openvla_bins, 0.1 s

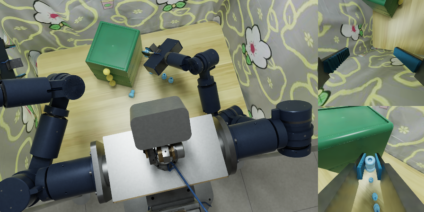R -58 -246 1112, -62 -33 71, 63 -75 20, 18. L -477 -151 832, -9 -33 94, 17 93 34, 92. Camera 1227, 0 -26 -97

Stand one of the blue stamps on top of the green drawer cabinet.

124 115 112 127 126 126 0 128 128 128 128 128 128 254
